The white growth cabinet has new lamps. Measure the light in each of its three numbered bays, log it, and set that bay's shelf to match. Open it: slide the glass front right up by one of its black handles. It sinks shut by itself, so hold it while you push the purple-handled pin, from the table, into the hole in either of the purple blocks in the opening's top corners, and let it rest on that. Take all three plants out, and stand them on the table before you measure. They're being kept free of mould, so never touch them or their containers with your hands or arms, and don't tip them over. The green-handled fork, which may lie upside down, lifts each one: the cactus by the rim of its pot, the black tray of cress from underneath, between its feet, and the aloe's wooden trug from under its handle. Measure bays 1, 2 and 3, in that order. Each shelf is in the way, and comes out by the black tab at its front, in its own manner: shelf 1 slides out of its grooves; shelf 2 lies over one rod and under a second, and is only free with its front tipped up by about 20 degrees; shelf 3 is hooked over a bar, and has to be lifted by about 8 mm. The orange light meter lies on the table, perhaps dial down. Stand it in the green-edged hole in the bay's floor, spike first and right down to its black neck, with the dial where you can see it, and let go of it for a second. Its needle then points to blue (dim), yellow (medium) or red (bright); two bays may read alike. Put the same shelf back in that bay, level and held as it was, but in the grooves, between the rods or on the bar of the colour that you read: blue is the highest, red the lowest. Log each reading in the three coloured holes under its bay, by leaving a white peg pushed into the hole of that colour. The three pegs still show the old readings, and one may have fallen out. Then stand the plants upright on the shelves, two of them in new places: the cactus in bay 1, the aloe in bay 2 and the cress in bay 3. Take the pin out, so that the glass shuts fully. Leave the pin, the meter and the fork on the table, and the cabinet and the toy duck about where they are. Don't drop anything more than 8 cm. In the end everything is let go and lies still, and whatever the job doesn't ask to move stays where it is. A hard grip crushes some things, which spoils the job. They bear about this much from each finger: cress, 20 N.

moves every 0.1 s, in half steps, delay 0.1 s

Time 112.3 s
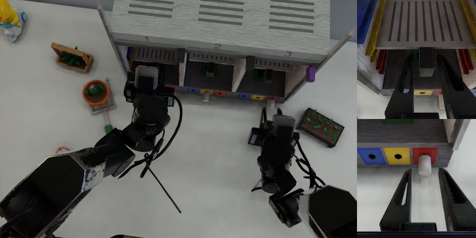C575 R557705311510534593599500489031 L486689332509533594599500490030

L499502480
L500504458
L504512431
L508518416498504502500
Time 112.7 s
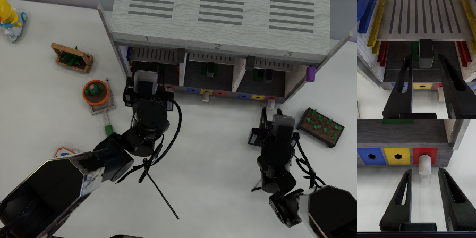C575 R557705311510534593599500489031 L486689328509533594600500490031

L521546422496504503500
L533568435
L536576468
L532576495497502505500
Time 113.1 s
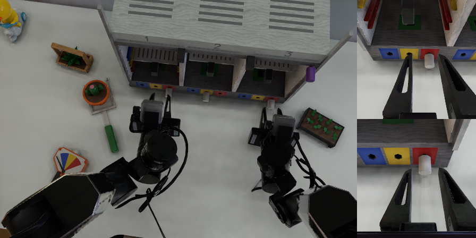C575 R557705311510534593599500489031 L491696315511533594599498489031

L513552520
L502536528
L495518521
L497508508
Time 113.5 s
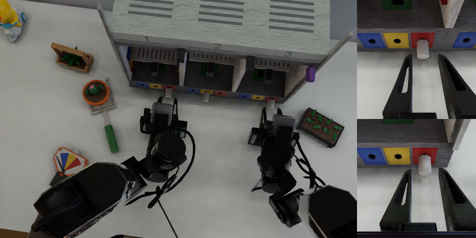C575 R557705311510534593599500489031 L493705318510534594599500489031

L500504500
hold
L502502498
L502504498
hold
R502504512 L501508510
R503510522 L501514520
R506514525 L500514526
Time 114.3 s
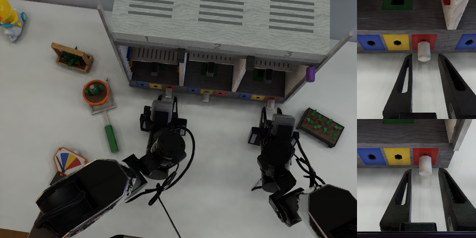C575 R557706312510534593599500489031 L493706320511534593599500489031

R505514523500502498500 L500512526
R502508514500502498469 L500506516500500500468
R501504506500500498469 L501502508500500500468
R500500502500500500483 L500500502500500500482
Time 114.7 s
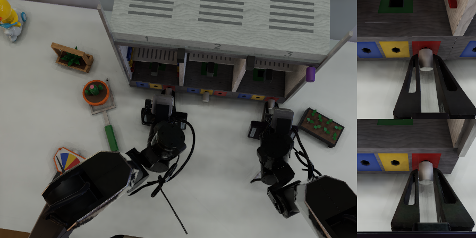C575 R558708316511534593599500489016 L494708323510534593599500489016

R500500500500500500487 L500500502500500500486
R500500500500500500487 L500500502500500500486
R500500500500500500487 L500500502500500500486
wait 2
R496498484496500501490 L500498484498500500490
R491496469494500501490 L499496468494500501490
R486492460492498501490 L493496454490500501490
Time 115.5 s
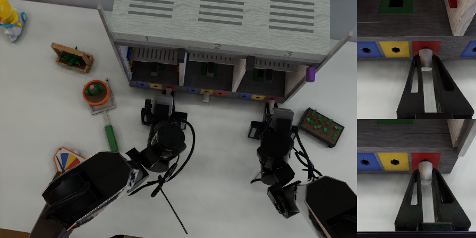C575 R558708315511535593599500488014 L494708323510535593599500489014

R482492458492496501490 L491494451490500501490
R459488472494498503490 L466492463488500502490
R437486485494498503490 L444492474486498502490
R420490494494498503490 L444492490490496501490
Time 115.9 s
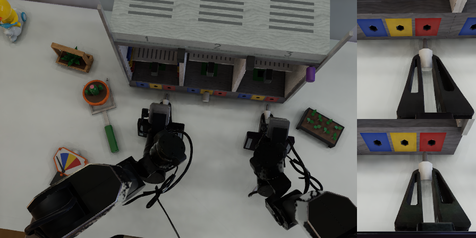C575 R553707308510541590599500489014 L490708315510543590599501489014

R422492495494500501490 L458494502492498501490
R441498501494498499490 L484498514
R459500510494498501490 L497498523
R489502522 L504498516
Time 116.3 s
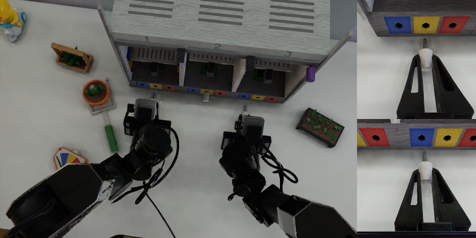C575 R540706308509545589599500489014 L484707316509547588599501490014

R504502530 L501500506
R509502519
R505502507
hold
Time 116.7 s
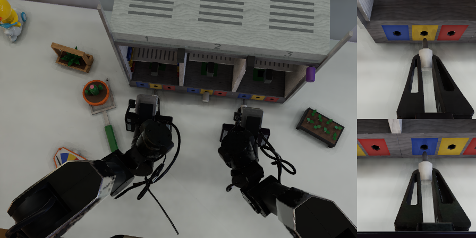C575 R540707312510546588599501489014 L485707318509547588599500490014

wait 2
L501502504502500500490
L501502510504500499490
L500504516
L500504516502500500490
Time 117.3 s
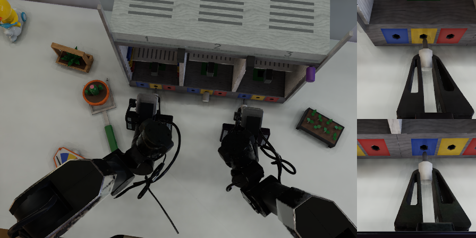C575 R540707312510546588599501489014 L485707319509546588599500490014

L501502518
L503502520
L503502520
L503502520
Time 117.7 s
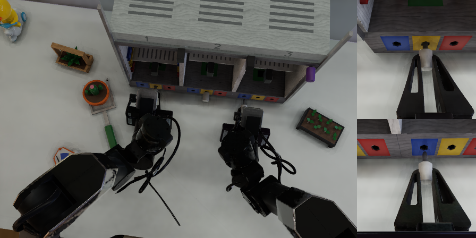C575 R540707312510546588599501489014 L485707323509545589599500489014

L502500512
L501500506
L500500502
hold
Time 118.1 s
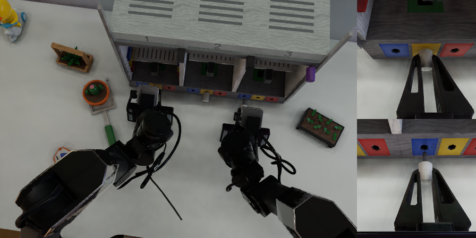C575 R540707312510546588599501489014 L485707324509545589599500490014

R501500508502502498490 L500500502500500500520
R503500518 L500500500500500500520
R505502521 L500500500500500500516
R507502523
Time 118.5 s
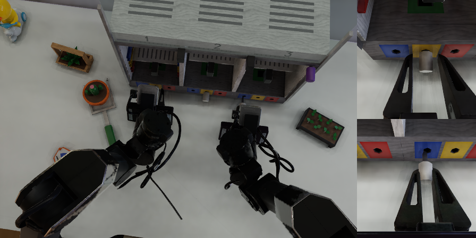C575 R540707313510546588599500489014 L485707325509545589599500490031

R507502523
R503500524
R502500516
R501500506
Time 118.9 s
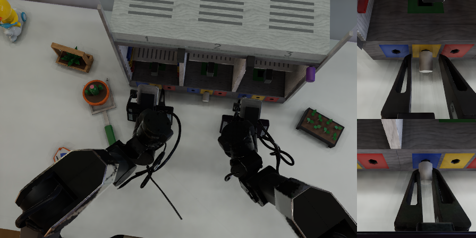C575 R541707317511546588599499488014 L485707325509545589599500490033

hold
hold
R502500502500500500521 L499494482
R502500502500500500521 L499486466
R502500500500500500516 L484472446
